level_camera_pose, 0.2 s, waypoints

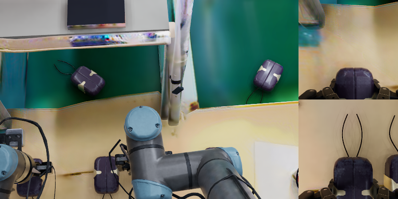R -14 1173 378, -1 100 0, -100 -1 -6, 65. L -309 1177 375, -1 97 24, 100 0 5, 65. Camera 1257, 0 90 45, 100 0 0
R497793344499600500400499494065 L423794344499597524600500505065

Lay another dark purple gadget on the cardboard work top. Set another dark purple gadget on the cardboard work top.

R496795344499600500400499494087 L423795343498597524600500505088
